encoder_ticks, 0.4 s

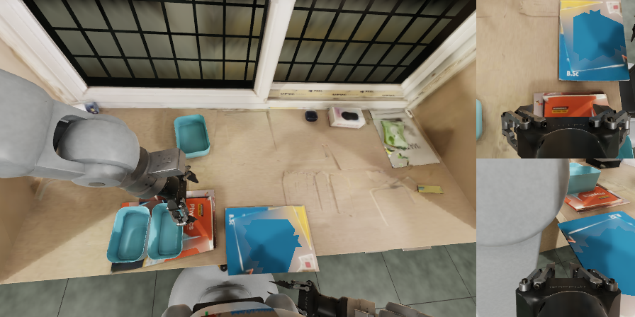R joints -124 17 3 117 5 18 -1, 66 -126 10, 29 77 -58, 94 -35 1, 24. L joints 123 58 -53 -125 -80 15 8, 297 72 130, 0 -37 -93, -100 0 0, 102. Camera 147 13 654, 46 -10 -88, -8 -99 8
633,2241,2086,3380,2104,2248,2038,24,3451,2711,1441,621,1135,2223,2141,102

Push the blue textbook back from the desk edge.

653,2235,2099,3372,2140,2256,2012,25,3451,2710,1442,620,1135,2223,2141,102
